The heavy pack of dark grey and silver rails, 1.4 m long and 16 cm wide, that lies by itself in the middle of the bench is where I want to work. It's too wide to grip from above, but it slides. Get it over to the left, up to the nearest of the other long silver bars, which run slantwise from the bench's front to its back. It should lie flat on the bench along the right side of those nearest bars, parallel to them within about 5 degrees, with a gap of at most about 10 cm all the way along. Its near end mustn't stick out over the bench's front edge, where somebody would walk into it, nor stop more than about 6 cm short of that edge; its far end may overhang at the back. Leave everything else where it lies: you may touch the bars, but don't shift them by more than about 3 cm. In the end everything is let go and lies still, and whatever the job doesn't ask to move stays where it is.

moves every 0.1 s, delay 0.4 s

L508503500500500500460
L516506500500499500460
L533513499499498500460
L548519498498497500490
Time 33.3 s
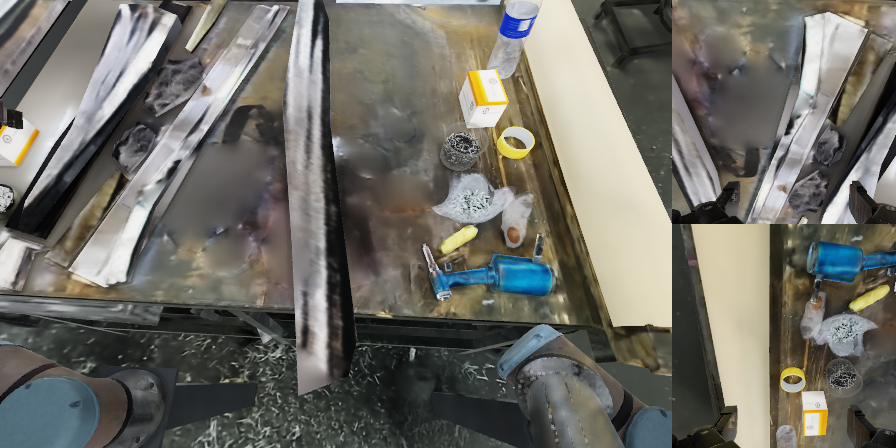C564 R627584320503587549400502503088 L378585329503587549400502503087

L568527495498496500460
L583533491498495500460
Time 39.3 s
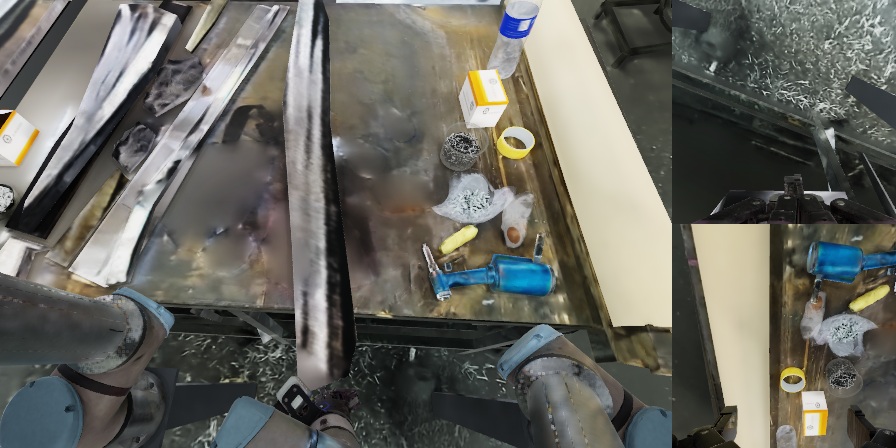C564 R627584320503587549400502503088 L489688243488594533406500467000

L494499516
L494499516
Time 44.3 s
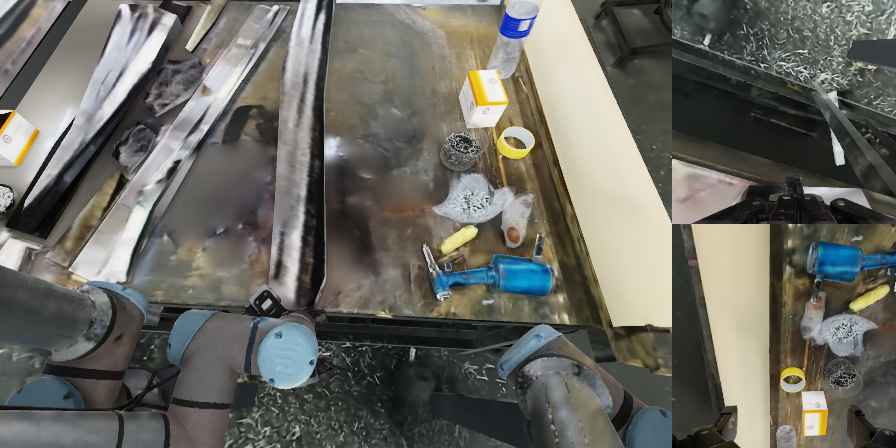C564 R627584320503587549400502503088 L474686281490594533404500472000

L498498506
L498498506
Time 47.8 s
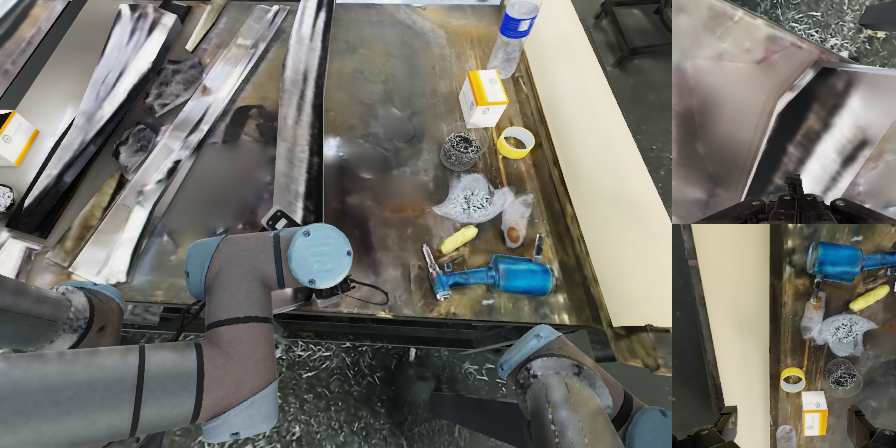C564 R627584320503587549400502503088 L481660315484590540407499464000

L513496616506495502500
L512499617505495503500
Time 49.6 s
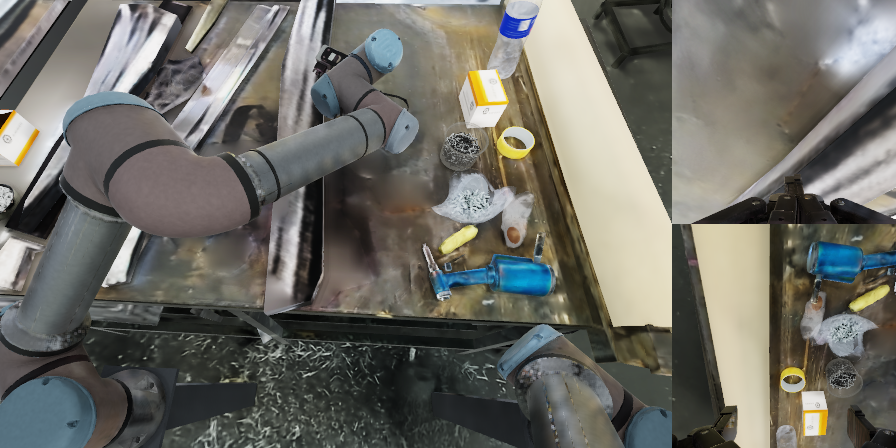C564 R627584320503587549400502503088 L494668437466578553416500446000

L498505508
L498502504
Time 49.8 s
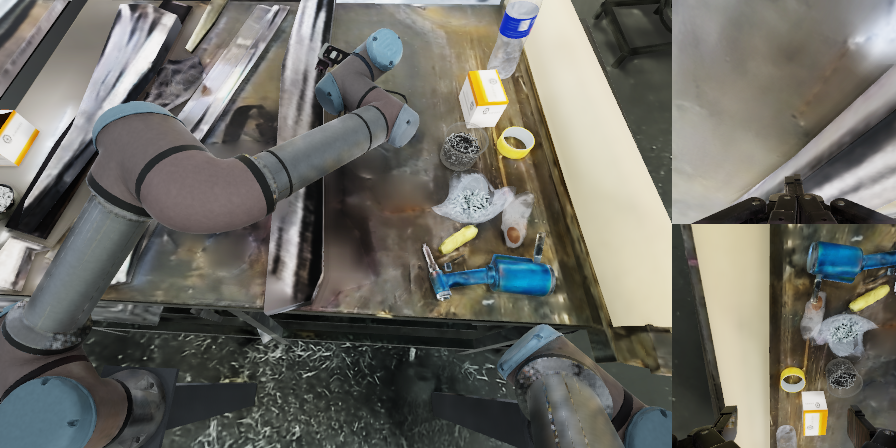C564 R627584320503587549400502503088 L494671442465577553416500445000

L498501502
L498500502
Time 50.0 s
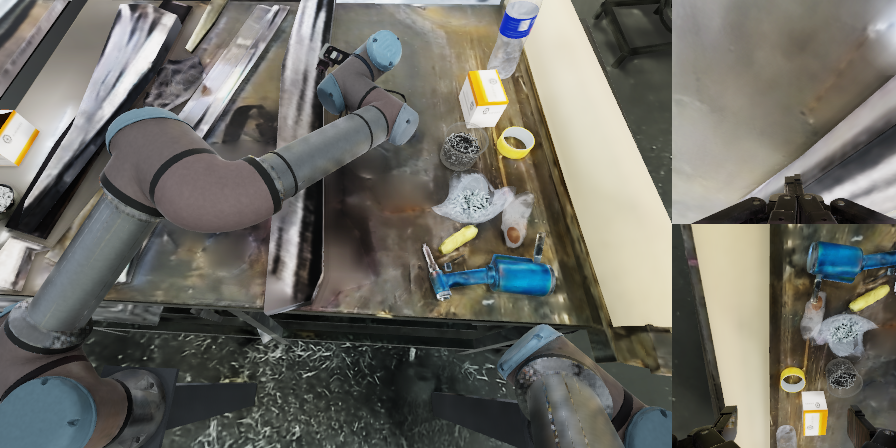C564 R627584320503587549400502503088 L494673445464577553417500445000

L499500501
hold
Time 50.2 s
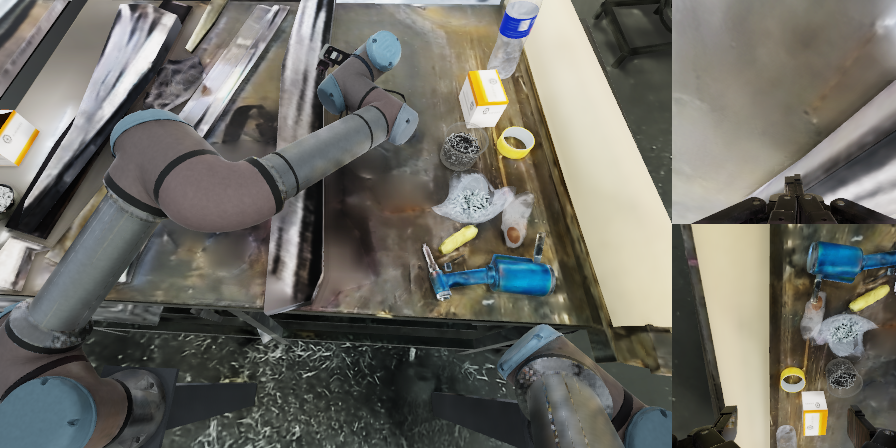C564 R627584320503587549400502503088 L494674446464577553417500445000

hold
hold
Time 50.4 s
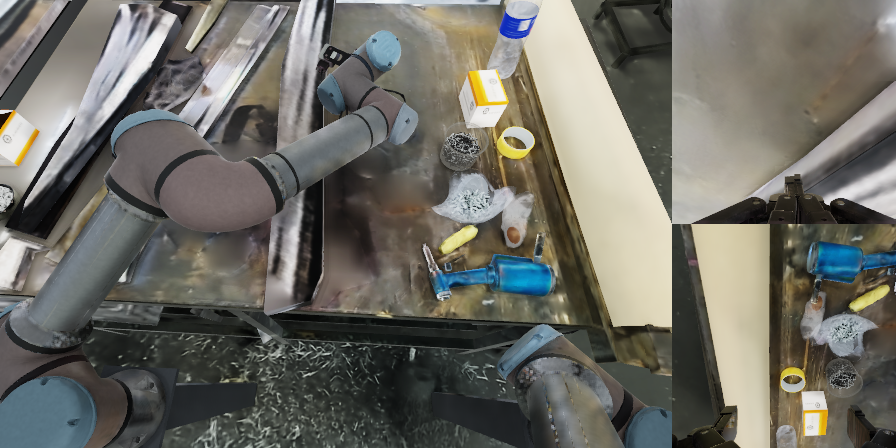C564 R627584320503587549400502503088 L494674446464577553417500445000

hold
L498506501
L497512502
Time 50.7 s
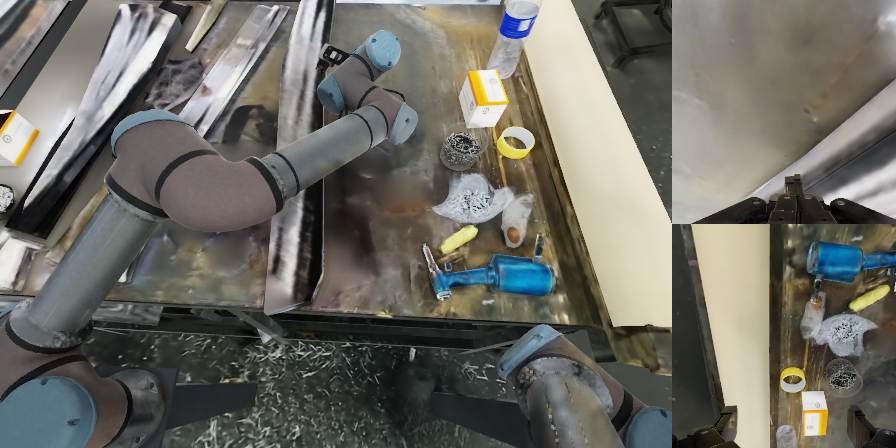C564 R627584320503587549400502503088 L493674447464577553417500444000

L496517503
L495521503
L494523504
L494524504
L494524504
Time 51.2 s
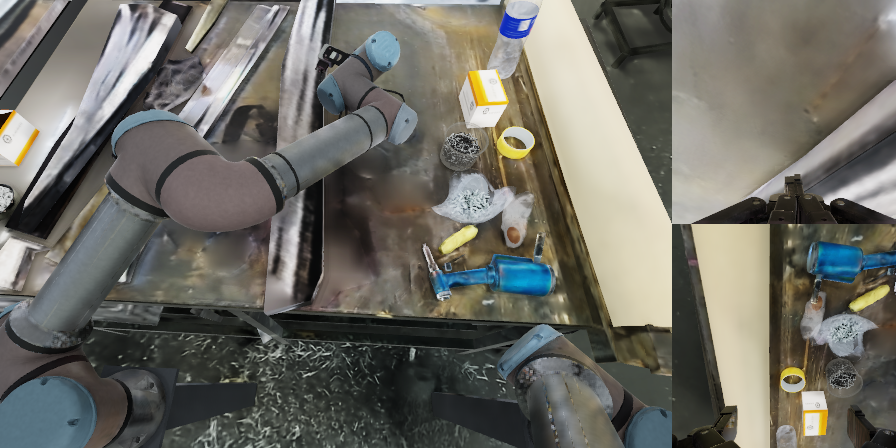C564 R627584320503587549400502503088 L493675447464577553417500444000

L494524504
L493521503
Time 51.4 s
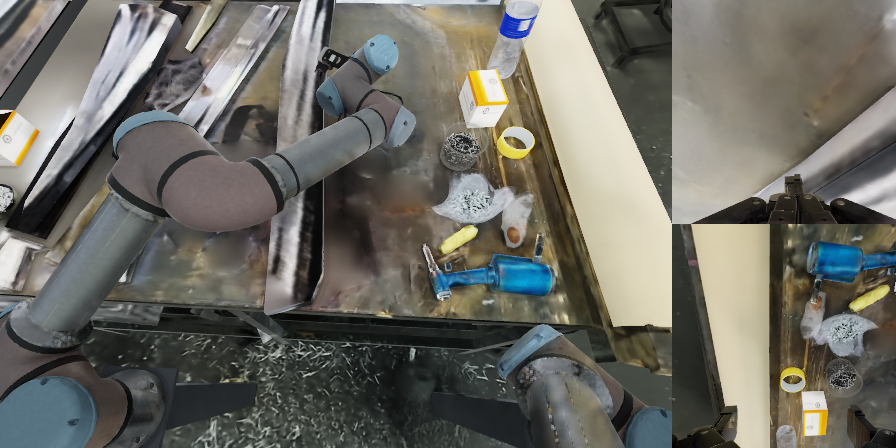C564 R627584320503587549400502503088 L492678447464577553417500444000

L492518502
L492513501
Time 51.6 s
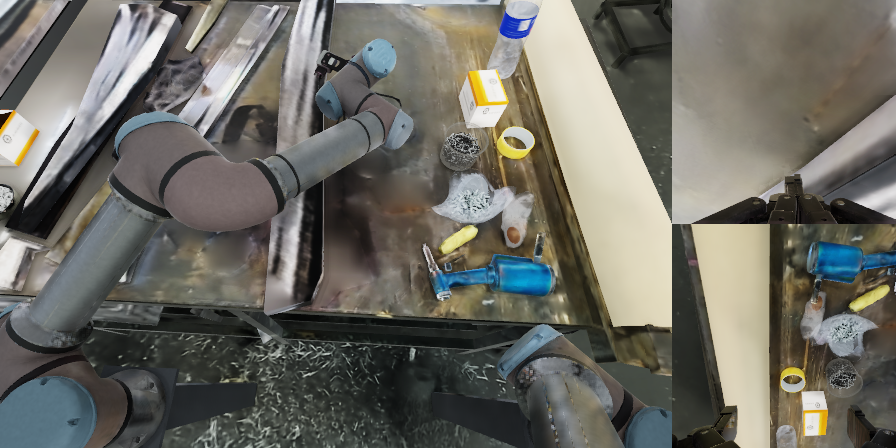C564 R627584320503587549400502503088 L492680448464577553417500444000

L492509500
L492505500
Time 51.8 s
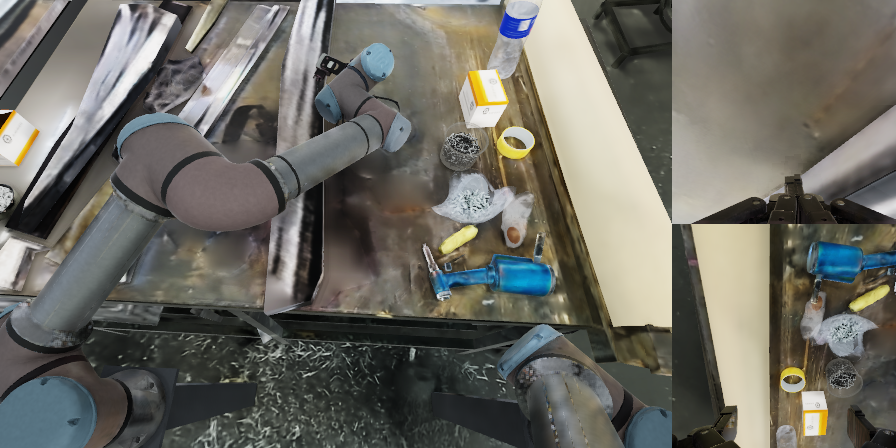C564 R627584320503587549400502503088 L491683448464577553417500444000

L491503500
L491500500500501500500
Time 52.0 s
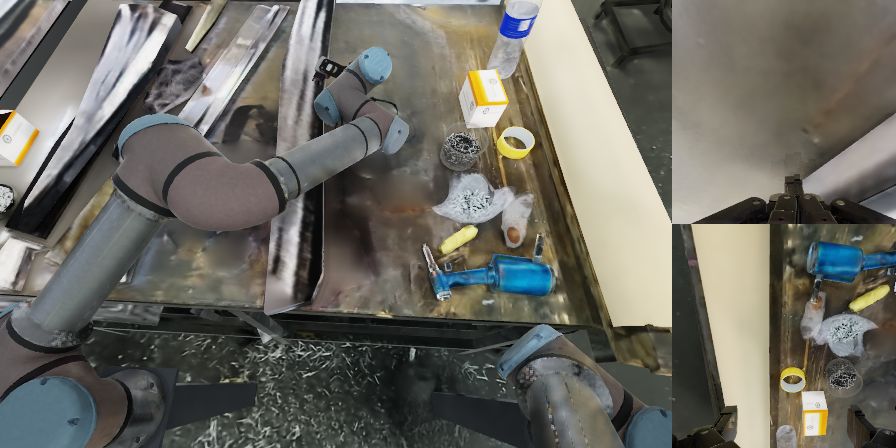C564 R627584320503587549400502503088 L490685449464577553417500444000

L488498500
L485499500500502500500
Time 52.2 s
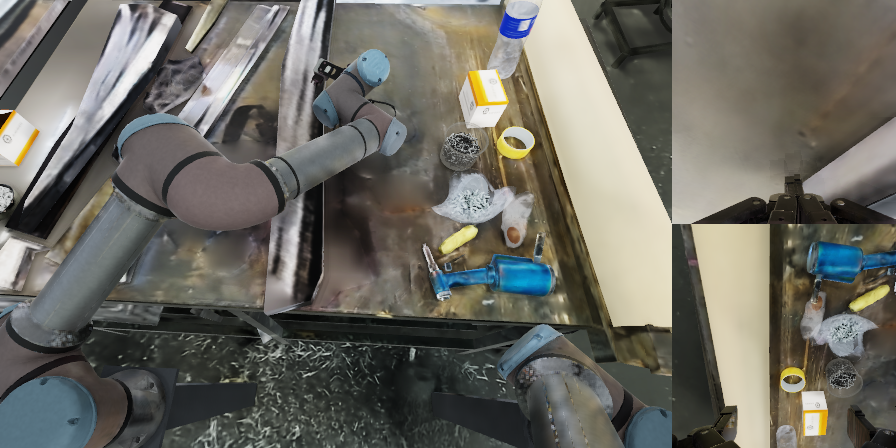C564 R627584320503587549400502503088 L489686449464577553417500444000

L483498500500503500500
L482498501500503500500
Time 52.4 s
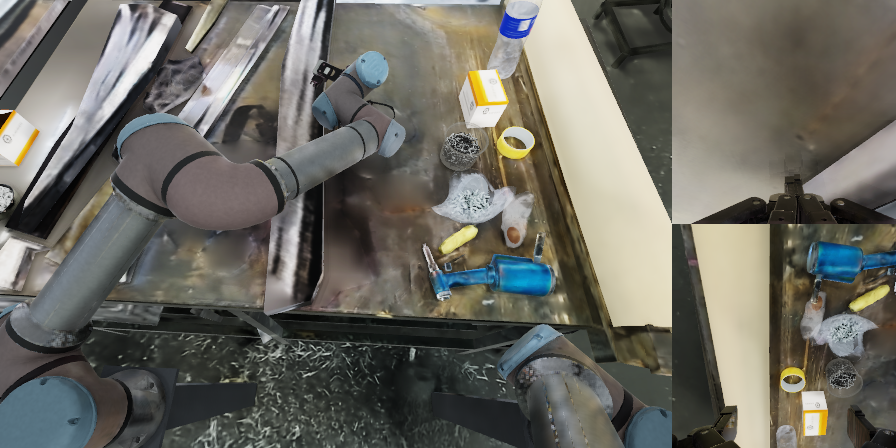C564 R627584320503587549400502503088 L489687449464577553417500445000

L482498501500503500500
L482498501500503500500
